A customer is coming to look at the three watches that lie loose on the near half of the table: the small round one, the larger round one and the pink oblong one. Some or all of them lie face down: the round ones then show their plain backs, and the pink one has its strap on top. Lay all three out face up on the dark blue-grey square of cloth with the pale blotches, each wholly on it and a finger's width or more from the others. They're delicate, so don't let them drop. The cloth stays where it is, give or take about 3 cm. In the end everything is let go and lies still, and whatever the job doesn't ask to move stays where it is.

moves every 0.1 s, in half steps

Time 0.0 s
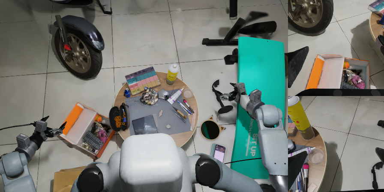C570 R610753360464560571590504543102e637712216 L386751313524559577596499471102e402720173

R484508500499494496500e503496508
R441528500496478488500e514486526
R380556493493456481500e524474557
R329584474490436473500e532464582
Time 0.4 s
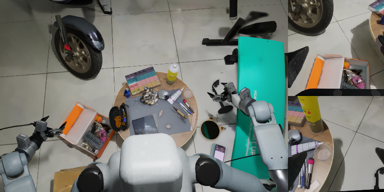C570 R599758361459564565583497555102e639710221 L386751313524559577596499471102e402720173

R297610438487420467500e531460605
R283626396485406466500e528458623
R293630350485396468500e517462635
R320624314484392472500e506468639
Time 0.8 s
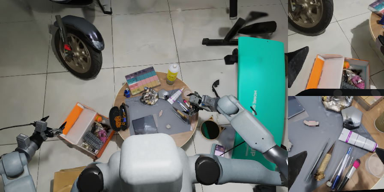C570 R555784338447582522522488597102e644702248 L386751313524559577596499471102e402720173

R361612294482394476500e495476636
R402590296483404482500e486486625
R442566318486418486500e481490604
R469542357491436491500e481494579
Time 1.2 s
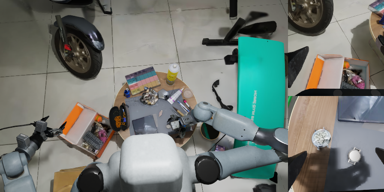C570 R538801301457589483459498591102e642698270 L386751313524559577596499471102e402720173

R485524411493460495500e487498548
R496510460495484497500e493500521
R499502490
hold
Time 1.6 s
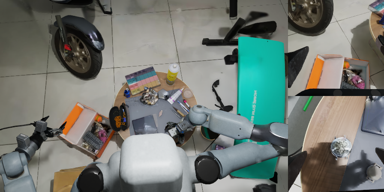C570 R537803293461589476448501586102e641698276 L386751313524559577596499471102e402720173

hold
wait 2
R498506500500500500460
R496510501500498500460
R498510502500498500463
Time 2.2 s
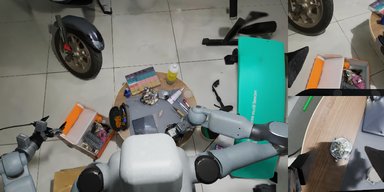C570 R537804293461589475448501585069e640698277 L386751313524559577596499471102e402720173

R498510502500500500482
R498514502500500500493
R498514500
R500514500
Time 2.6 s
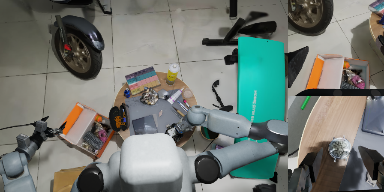C570 R536806294461589476448501585057e640699279 L386751313524559577596499471102e402720173

R498514500
R498512500500498500500
R498514500
R498516500
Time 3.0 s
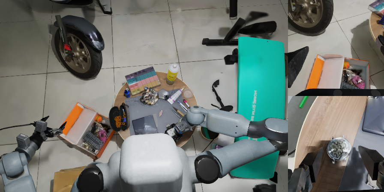C570 R536808294462589475447500585057e639699281 L386751313524559577596499471102e402720173

R500514498
R500512498
R500514500
R500514500
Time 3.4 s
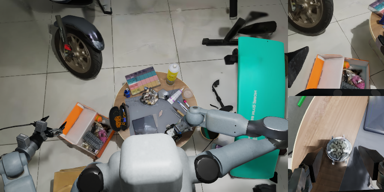C570 R536811294462589475447500585057e638700283 L386751313524559577596499471102e402720173

R502514500
R500514500
R500512500e492494517
R500514498e492492517
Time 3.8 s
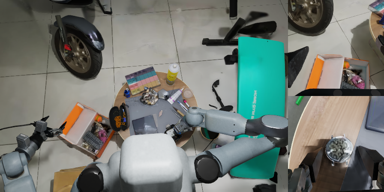C570 R535813293462589475447501585057e637700285 L386751313524559577596499471102e402720173

R502514500
R502512502
R502514502
R500500500
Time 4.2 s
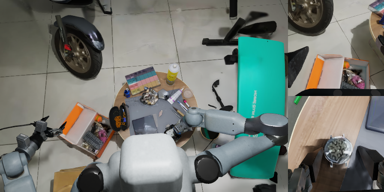C570 R535814294461589475446500584057e637699286 L386751313524559577596499471102e402720173

R500500500500500500500
R500500500
hold
hold
R504498501
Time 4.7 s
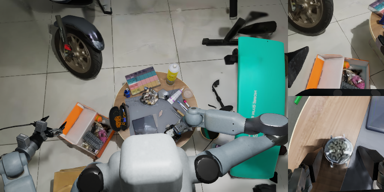C570 R535814293461589475446500584057e637699286 L386751313524559577596499471102e402720173

R506496501
R506496501500500500494
R502498500498500500494
R500500500498500500488
